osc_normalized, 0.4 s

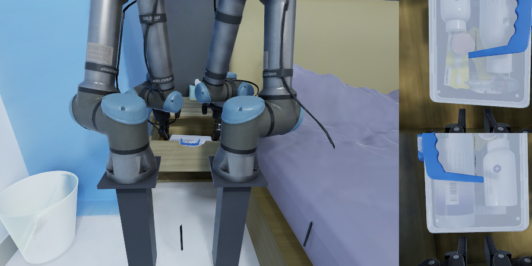R 329 -144 -55, 0 14 -99, 99 -11 -2, 23. L 356 92 -53, 19 -11 -98, -98 9 -20, 24. Camera -563 -1 375, 91 -7 -40, -6 -100 3

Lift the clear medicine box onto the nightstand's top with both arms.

[0.093, 0.006, -0.002, 0.000, -0.002, 0.084, 0.45, 0.007, -0.046, -0.009, -0.002, -0.003, 0.103, 0.46]
